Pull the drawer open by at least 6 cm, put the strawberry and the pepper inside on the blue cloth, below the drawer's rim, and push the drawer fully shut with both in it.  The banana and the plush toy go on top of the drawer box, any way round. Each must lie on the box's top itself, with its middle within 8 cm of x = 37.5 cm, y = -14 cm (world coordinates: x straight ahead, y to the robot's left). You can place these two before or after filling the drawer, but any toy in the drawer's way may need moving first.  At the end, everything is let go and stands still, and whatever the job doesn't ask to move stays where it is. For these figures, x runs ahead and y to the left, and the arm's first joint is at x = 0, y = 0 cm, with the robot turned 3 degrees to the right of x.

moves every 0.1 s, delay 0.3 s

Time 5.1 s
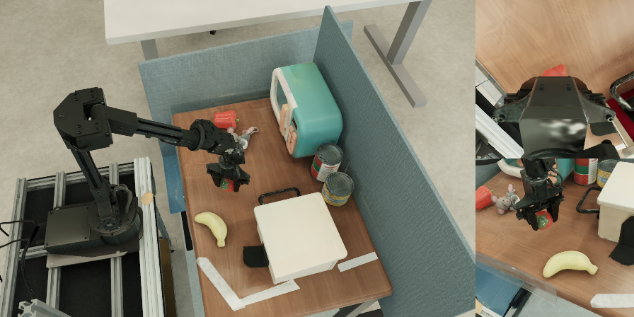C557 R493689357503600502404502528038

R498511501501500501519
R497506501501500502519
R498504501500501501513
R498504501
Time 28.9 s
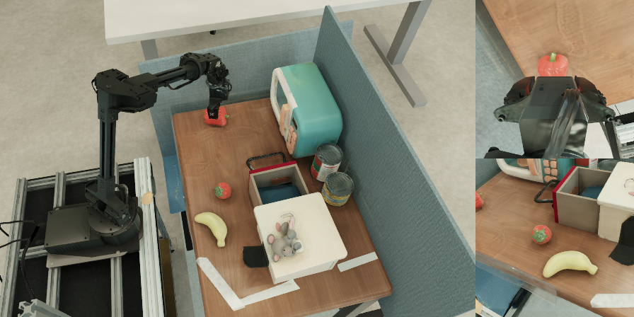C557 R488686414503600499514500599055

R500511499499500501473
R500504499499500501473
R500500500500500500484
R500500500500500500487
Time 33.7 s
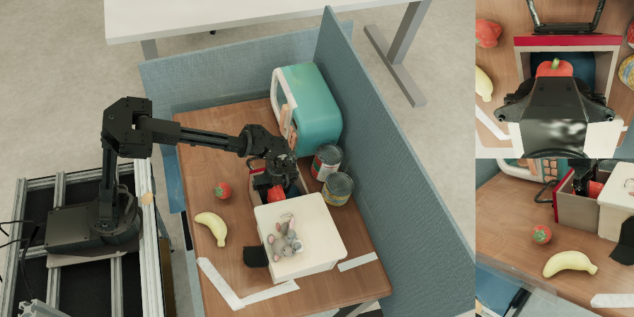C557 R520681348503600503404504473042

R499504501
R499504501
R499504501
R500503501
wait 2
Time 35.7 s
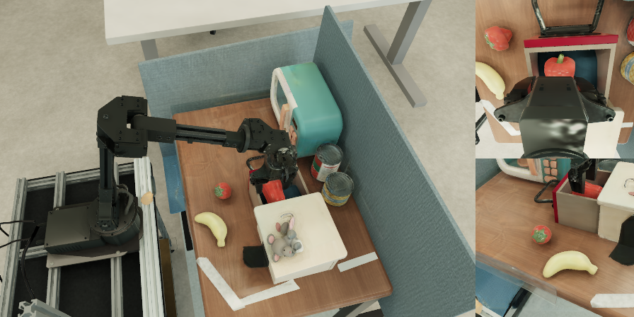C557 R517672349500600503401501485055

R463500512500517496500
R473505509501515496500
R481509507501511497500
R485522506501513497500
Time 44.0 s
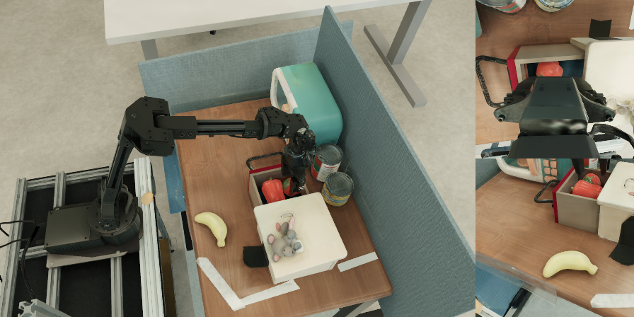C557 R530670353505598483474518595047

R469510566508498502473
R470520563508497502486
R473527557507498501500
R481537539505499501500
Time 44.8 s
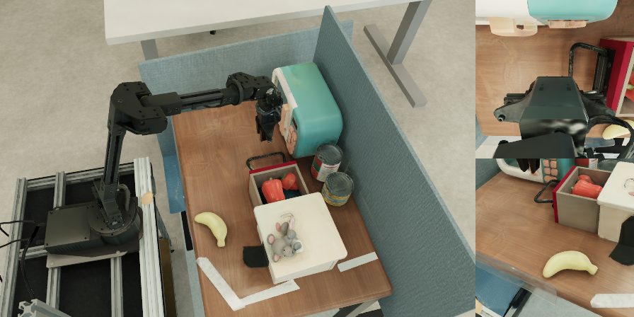C557 R516682387506600498472503596021

R498505502
R498499503
R499499503
R499499503
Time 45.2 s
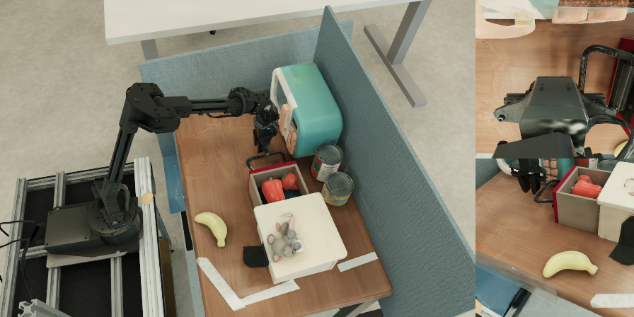C557 R516691387504600497473504596021

R499499503
R499499503
hold
hold
hold
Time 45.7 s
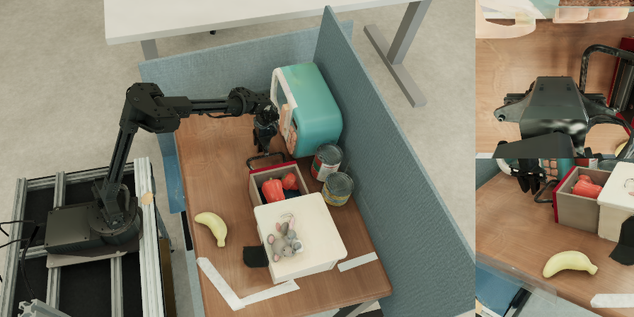C557 R515691387504600498473503596021

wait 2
R502500491
R504500483
R508500471
R512499460
R514498454
R516500447
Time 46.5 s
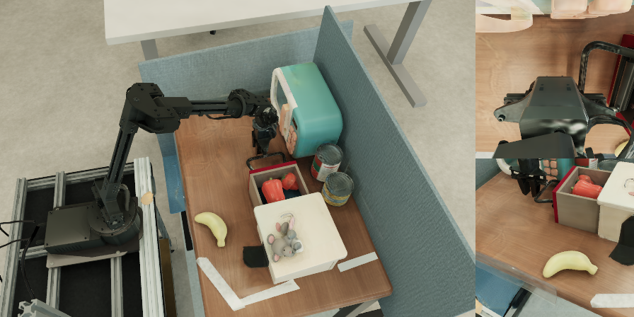C557 R515692384502600498472502596021

R515500451
R512499457
R509499467
R508500474
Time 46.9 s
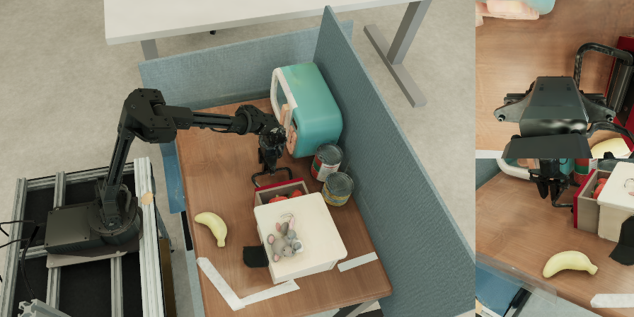C557 R520692369502600499472501596021

R507500478
R506500479
R505500483
R504500488
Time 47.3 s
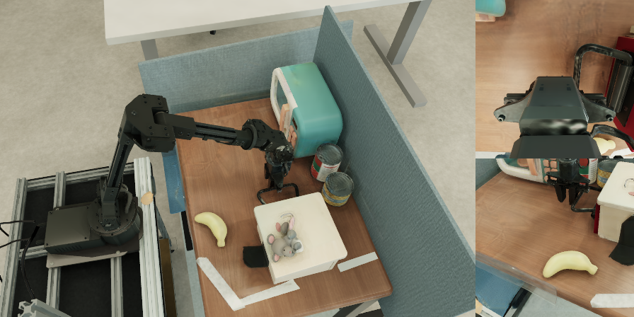C557 R522692361502600499472502596021

R499500505
R495500518
R497499514
R498500506
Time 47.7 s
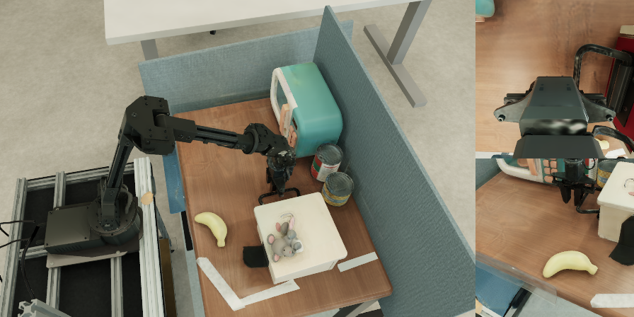C557 R523692359502600499473501596021

hold
R501499497
R501499497
R501500497
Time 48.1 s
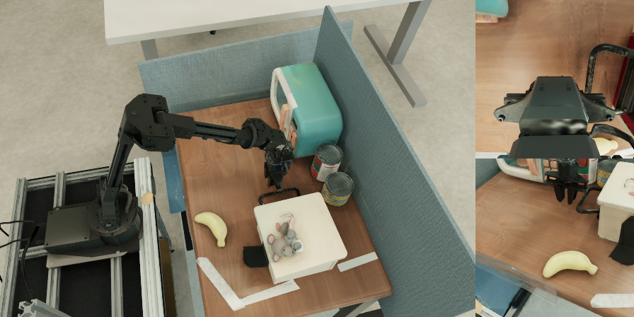C557 R521692363502600499473501596021

R501500498
R501500498
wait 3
R500485499500502500500
R500470500500503500500
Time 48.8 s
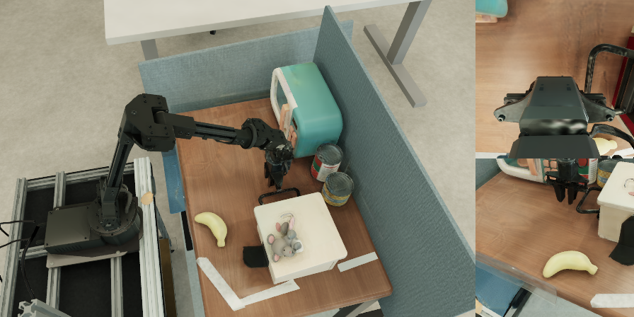C557 R522692363502600499473502596021

R496464497500511499536
R495464495501519498536
R482478485501523499522
R472492475500526500500
R461503465500532501500
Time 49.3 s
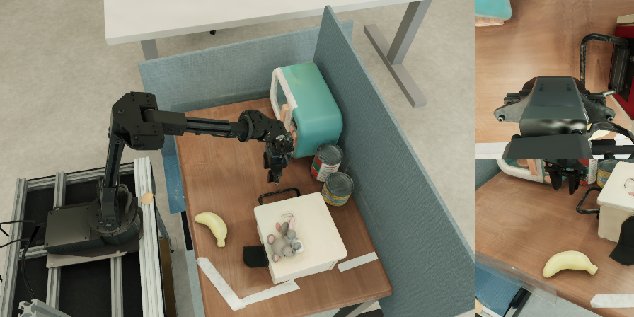C557 R520680363502600498488502599052

R456508460500536500500
R453508459500537500500
R455508460500536499500
R463510467500529499500
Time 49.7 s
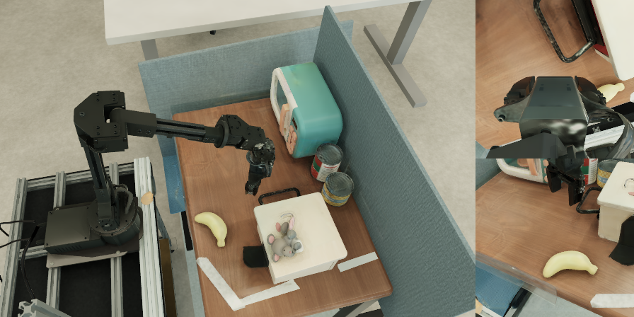C557 R506680350501600498534502594055

R470511472500523500500
R483516484500512500500
R492520492500504500500
R497513498
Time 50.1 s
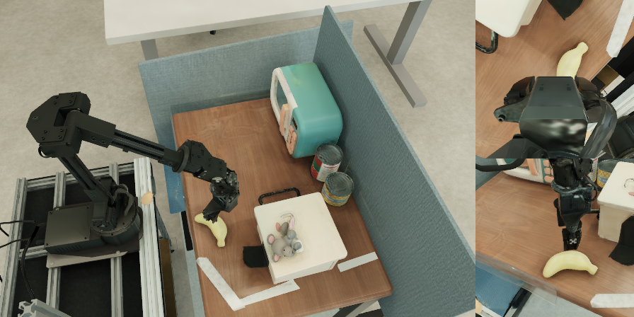C557 R491684336500600497570502571055

R497506499
hold
hold
hold
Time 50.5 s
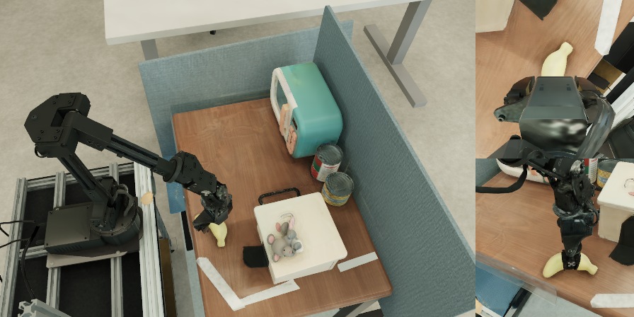C557 R489688335502600497573501568055

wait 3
R498508500
R497516500
R497519500
R498518500
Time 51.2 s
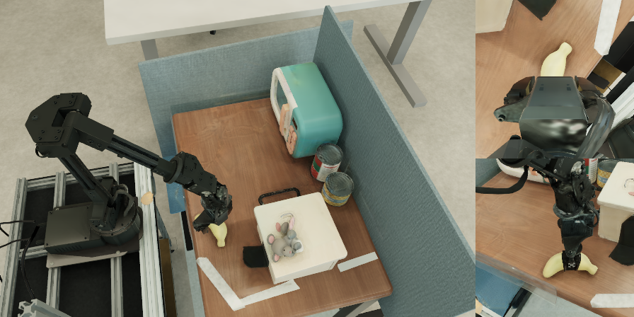C557 R490690334502600497573501568055

R499511501500500501465
R498504501500500501465
R500500501500500500478
R500500501500499500481
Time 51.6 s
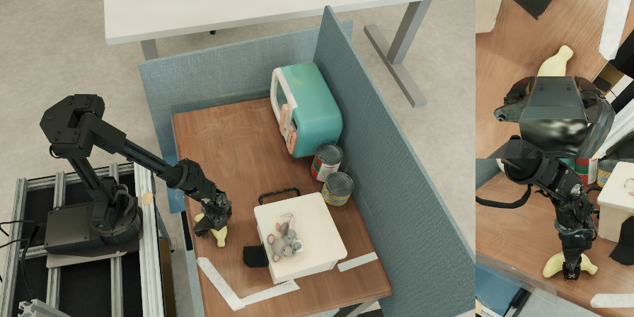C557 R489696334501600496573502568043

R499500501500499500481
R500500501500500500481
R500488501
R500475500
R501468500
R504465500
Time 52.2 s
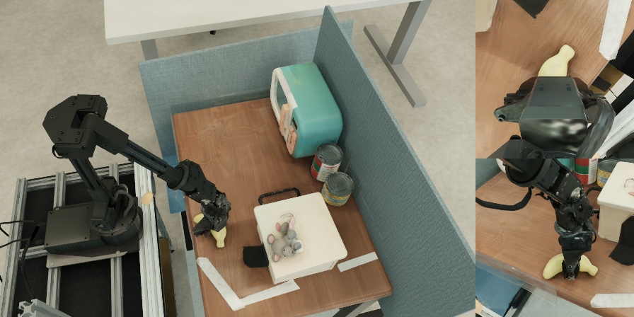C557 R488696334499600497573503568040

R504478500
R503491499
R501497499
R501497499
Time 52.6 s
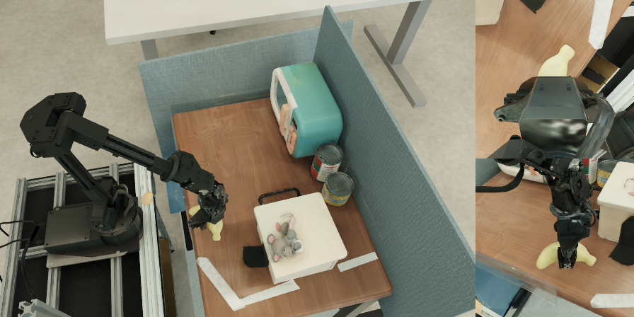C557 R488686335499600497573503568040

R501497499
R501497499
R501498499
hold
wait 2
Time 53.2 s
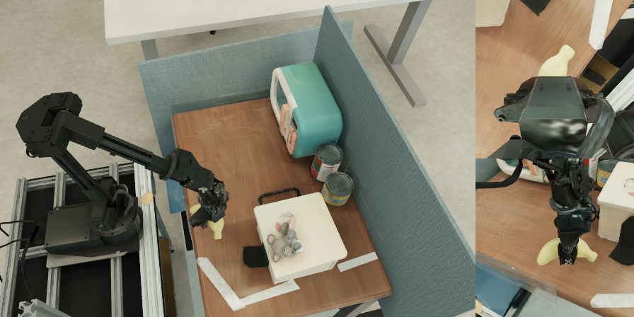C557 R488685334499600497573502568040

R512487498500502500490
R523474496500506500490
R537464494500510499490
R544460492500511500490
R547466492500510500490
R546474491500510500490
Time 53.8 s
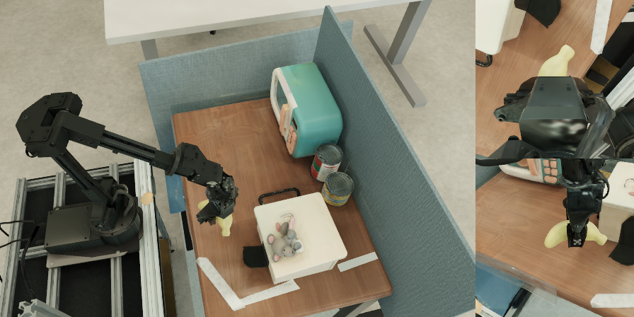C557 R496675333500600497578502563040

R543485492500509501490
R541492493500507501490
R549500491500509502490
R560505489500511501490
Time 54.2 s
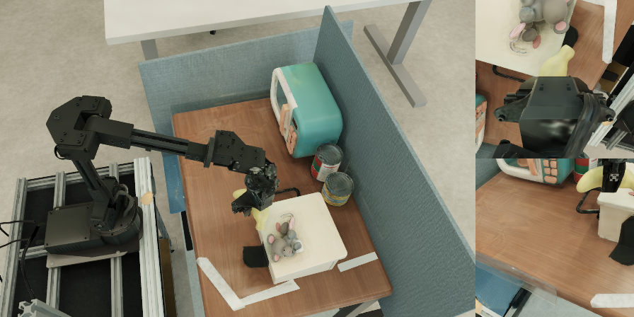C557 R515661330501600497585500552040

R555516490501510501490
R545525491501509502490
R526528495500505503490
R512529498
